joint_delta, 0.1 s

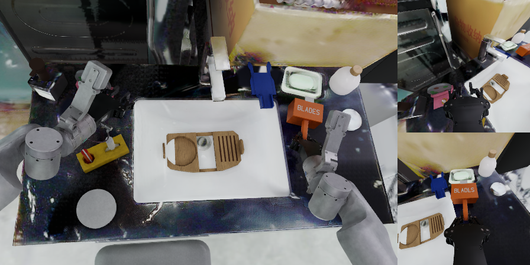R joints -27 62 9 -121 85 26 -44, 430 -417 214, 74 -21 -64, -27 -96 1, 14. L joints -45 49 58 -112 -75 34 24, 523 70 295, 73 -46 -50, -54 -84 0, 24. Camera 161 -5 1012, 34 -14 -93, -7 -99 13

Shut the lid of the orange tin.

R572487437525507494458486 L500500500500500500500501
